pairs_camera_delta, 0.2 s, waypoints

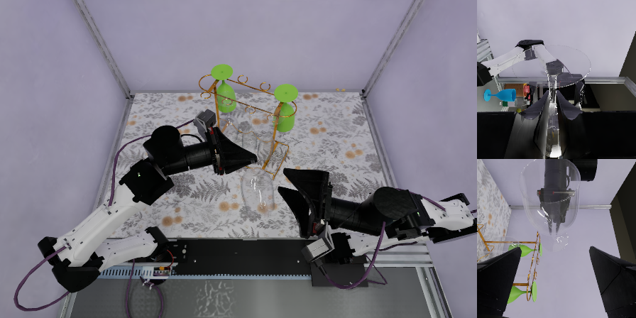R 101 56 557, -97 -20 14, -2 -50 -87, 90. L 28 -6 600, 96 -24 15, 1 -51 -86, 8. Camera 940, -1 -50 -86

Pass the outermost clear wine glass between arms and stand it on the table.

R: position x=+2 y=-4 z=-2 rotation rx=+0.2 ry=+0.3 rz=+0.9 | L: position x=+5 y=-2 z=-7 rotation rx=-0.2 ry=+0.5 rz=+0.6 grip=-8
